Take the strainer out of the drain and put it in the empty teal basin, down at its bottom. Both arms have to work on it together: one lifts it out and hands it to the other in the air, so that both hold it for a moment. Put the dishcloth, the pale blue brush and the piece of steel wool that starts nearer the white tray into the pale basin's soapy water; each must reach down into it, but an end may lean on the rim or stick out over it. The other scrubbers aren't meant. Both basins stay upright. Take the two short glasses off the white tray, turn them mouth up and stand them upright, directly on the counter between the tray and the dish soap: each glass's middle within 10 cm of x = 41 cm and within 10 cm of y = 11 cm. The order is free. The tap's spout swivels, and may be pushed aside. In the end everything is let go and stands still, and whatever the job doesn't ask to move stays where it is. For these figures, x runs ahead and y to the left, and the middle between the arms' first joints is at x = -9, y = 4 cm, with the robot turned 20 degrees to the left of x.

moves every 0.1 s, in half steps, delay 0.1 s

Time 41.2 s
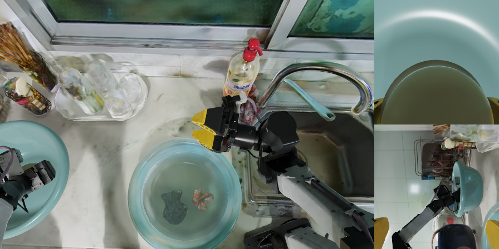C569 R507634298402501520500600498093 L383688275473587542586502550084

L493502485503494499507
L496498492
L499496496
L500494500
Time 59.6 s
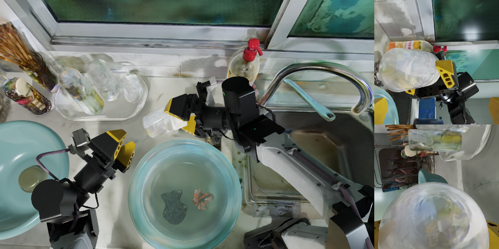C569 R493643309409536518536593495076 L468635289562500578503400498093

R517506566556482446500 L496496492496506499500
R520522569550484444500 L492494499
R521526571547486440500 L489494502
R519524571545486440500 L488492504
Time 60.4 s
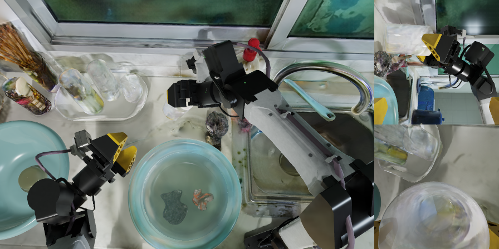C569 R500648325442576528581551530076 L469635287566502575502400501093

R535560581532488435500
R539566580528490440500
R542570573524490445500
R535570557519492458500
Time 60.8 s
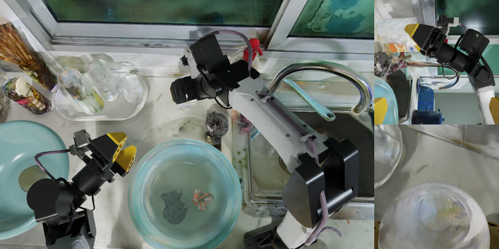C569 R503656334462585536589523538076 L468635288566502575502400501093

R525568547516492468500
R519568530510494478500
R517582511500496483500
R516584497494498487500
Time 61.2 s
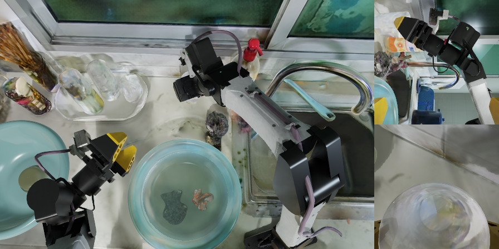C569 R506663343474586545590505543076 L468635288566502575502400501093

R513578492491498488500
R512558491493498491500
R511542493494498494500
R508536495494498494500
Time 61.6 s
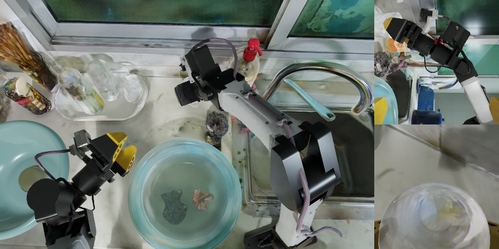C569 R507670343477586545590502543076 L468635288566502575502400501093

R508534495494498494500
R508534495494498494500
R508534495494498494500
R508532495494498494500
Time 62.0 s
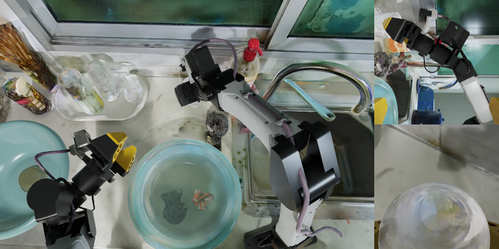C569 R507671343477587544590502543076 L468635288566502575502400501093

R508522496495498496500
R505510498
R505508498
R503508497
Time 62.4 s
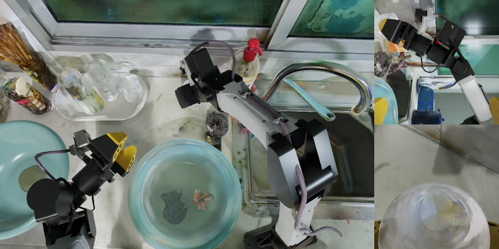C569 R507674342478588543590501544076 L468635288566502575502400501093

R501508496
R501508496
R501508496
R501508496
R501508496
R501508496
R501506496
R501506496
R501506496
R501506496
R501506496
R503506497
R503506497
R503506499498500499519
R503506499499500497519
R501500503500500500511
